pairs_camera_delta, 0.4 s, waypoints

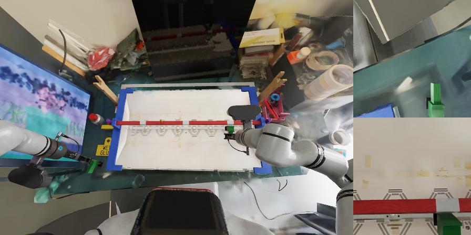R 243 82 650, 7 9 99, 100 -1 -7, 12. L -388 171 612, 4 42 91, -95 -28 17, 36. Camera 750, -6 -35 -94

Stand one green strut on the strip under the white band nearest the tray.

R: position x=+2 y=+1 z=+29 rotation rx=+2.1 ry=-0.1 rz=-0.1 grip=-12 | L: position x=+0 y=+0 z=+0 grip=-1
